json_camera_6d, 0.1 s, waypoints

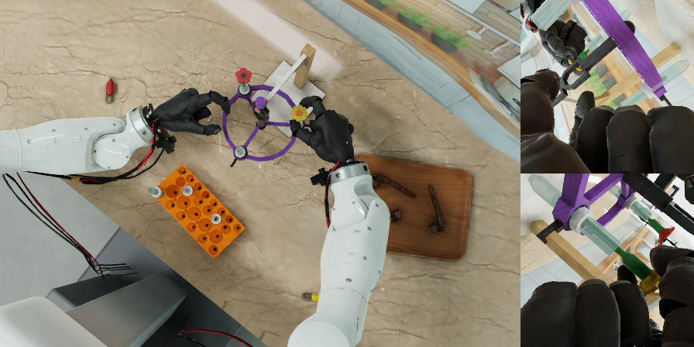R 76 -120 1128, -90 -36 25, -41 88 -23, 24, tips -28 -117 187, -10 -153 198, -24 -119 109, -11 -114 98, 0 -120 88. L -79 -112 1141, 89 46 -5, 46 -88 9, 26, tips -42 135 200, -33 162 194, -32 128 106, -16 126 95, -5 130 83. Camera 1292, 0 -11 -99
{"right": {"position": [0.076, -0.120, 1.128], "rotation": [0.133, 0.312, 0.941, -0.413, 0.880, -0.233], "gripper": 0.024, "thumb": [-0.028, -0.117, 0.187], "index": [-0.010, -0.153, 0.198], "middle": [-0.024, -0.119, 0.109], "ring": [-0.011, -0.114, 0.098], "little": [0.000, -0.120, 0.088]}, "left": {"position": [-0.079, -0.112, 1.141], "rotation": [0.001, 0.107, 0.994, 0.461, -0.882, 0.094], "gripper": 0.026, "thumb": [-0.042, 0.135, 0.200], "index": [-0.033, 0.162, 0.194], "middle": [-0.032, 0.128, 0.106], "ring": [-0.016, 0.126, 0.095], "little": [-0.005, 0.130, 0.083]}}

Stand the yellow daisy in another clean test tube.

{"right": {"position": [0.076, -0.120, 1.129], "rotation": [0.134, 0.315, 0.940, -0.413, 0.880, -0.236], "gripper": 0.028, "thumb": [-0.028, -0.117, 0.187], "index": [-0.010, -0.153, 0.198], "middle": [-0.024, -0.119, 0.109], "ring": [-0.011, -0.114, 0.098], "little": [0.000, -0.120, 0.088]}, "left": {"position": [-0.079, -0.111, 1.142], "rotation": [0.001, 0.108, 0.994, 0.462, -0.882, 0.096], "gripper": 0.028, "thumb": [-0.041, 0.135, 0.200], "index": [-0.032, 0.161, 0.193], "middle": [-0.032, 0.128, 0.106], "ring": [-0.016, 0.126, 0.095], "little": [-0.005, 0.130, 0.083]}}
